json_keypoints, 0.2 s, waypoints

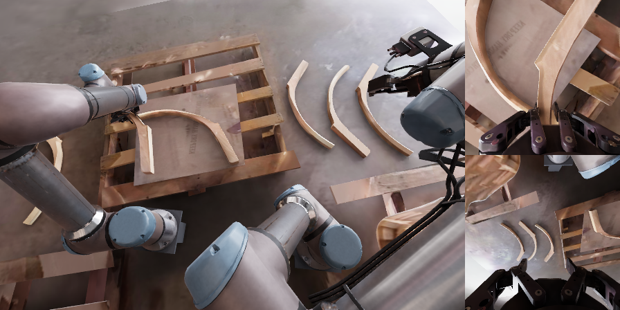R 375 -380 632, 47 -2 -88, 1 100 -2, 87. L 505 558 217, 1 -3 -100, -76 65 -2, 36. Camera -15 -36 1079, 38 8 -92, 10 -99 -5
{"right": {"points": [319.0, -377.2, 738.2, 374.6, -433.4, 633.2, 375.7, -326.2, 631.2]}, "left": {"points": [503.8, 561.0, 336.5, 483.6, 575.6, 215.9, 526.0, 539.7, 217.2]}}

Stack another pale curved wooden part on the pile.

{"left": {"points": [523.7, 456.4, 345.5, 516.7, 458.1, 225.3, 534.4, 448.8, 225.8]}}
